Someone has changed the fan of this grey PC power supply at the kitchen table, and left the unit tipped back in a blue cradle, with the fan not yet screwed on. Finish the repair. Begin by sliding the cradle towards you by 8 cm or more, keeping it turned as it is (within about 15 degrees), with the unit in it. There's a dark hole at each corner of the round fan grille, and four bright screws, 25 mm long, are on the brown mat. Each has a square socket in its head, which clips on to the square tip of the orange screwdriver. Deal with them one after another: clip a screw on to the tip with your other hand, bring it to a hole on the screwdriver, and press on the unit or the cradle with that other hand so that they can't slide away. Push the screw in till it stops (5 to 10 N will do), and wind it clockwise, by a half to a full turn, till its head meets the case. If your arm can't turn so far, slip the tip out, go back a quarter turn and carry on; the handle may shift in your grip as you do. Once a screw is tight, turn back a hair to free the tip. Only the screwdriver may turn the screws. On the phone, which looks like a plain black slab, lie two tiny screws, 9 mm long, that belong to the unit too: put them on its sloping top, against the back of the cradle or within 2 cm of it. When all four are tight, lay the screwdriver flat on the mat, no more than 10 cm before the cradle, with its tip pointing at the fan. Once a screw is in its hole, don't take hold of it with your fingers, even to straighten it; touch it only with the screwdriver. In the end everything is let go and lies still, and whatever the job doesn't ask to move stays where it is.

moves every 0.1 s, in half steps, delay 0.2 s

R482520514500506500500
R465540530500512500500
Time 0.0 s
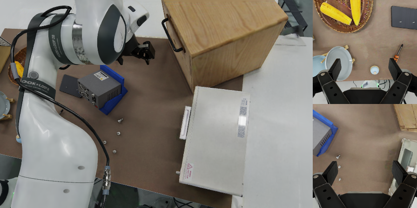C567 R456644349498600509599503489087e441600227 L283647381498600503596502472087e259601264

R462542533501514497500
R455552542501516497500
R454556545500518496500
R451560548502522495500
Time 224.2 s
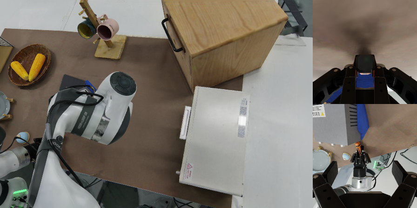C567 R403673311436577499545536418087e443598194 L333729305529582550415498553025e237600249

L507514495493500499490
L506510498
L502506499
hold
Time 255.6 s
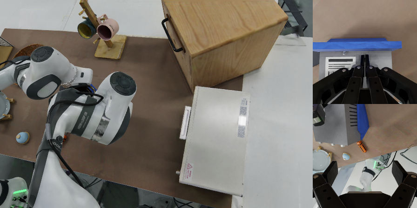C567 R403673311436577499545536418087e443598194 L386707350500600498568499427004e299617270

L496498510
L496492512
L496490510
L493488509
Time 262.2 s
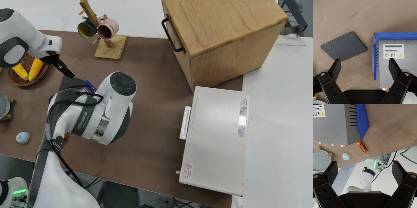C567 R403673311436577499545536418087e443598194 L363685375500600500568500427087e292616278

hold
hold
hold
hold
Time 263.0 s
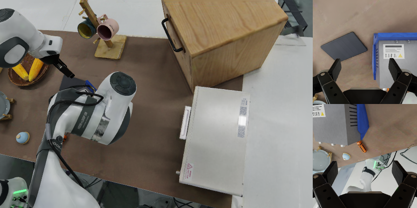C567 R403673311436577499545536418087e443598194 L363685375500600500568500427087e292616278

hold
hold
hold
hold
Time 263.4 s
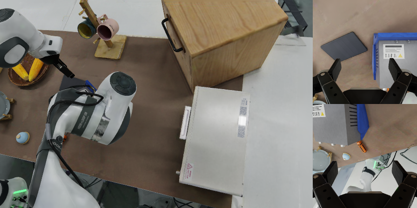C567 R404673311436577499545536418087e443598194 L363685375500600500568500427087e292616278

done
